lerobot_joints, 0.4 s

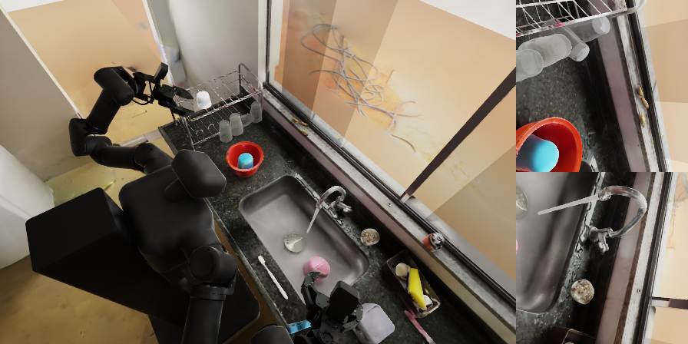R joints 66 -47 -119 -134 -85 74 42, 270 -439 419, 73 32 -60, 38 -92 -3, 95. L joints 64 48 122 -134 83 75 -44, 268 442 427, 76 -32 -57, -38 -92 0, 95. Camera -12 -460 1181, 33 49 -81, 83 -56 0
{"right_j1.pos": 65.6, "right_j2.pos": -47.4, "right_j3.pos": -119.0, "right_j4.pos": -133.6, "right_j5.pos": -84.6, "right_j6.pos": 74.0, "right_j7.pos": 42.3, "right_grip.pos": 100, "left_j1.pos": 63.8, "left_j2.pos": 47.9, "left_j3.pos": 121.6, "left_j4.pos": -133.8, "left_j5.pos": 82.9, "left_j6.pos": 74.8, "left_j7.pos": -44.0, "left_grip.pos": 100}

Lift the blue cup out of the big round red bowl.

{"right_j1.pos": 65.6, "right_j2.pos": -47.4, "right_j3.pos": -119.0, "right_j4.pos": -133.6, "right_j5.pos": -84.6, "right_j6.pos": 74.0, "right_j7.pos": 42.3, "right_grip.pos": 100, "left_j1.pos": 63.0, "left_j2.pos": 51.7, "left_j3.pos": 117.8, "left_j4.pos": -133.6, "left_j5.pos": 80.3, "left_j6.pos": 72.0, "left_j7.pos": -45.2, "left_grip.pos": 100}
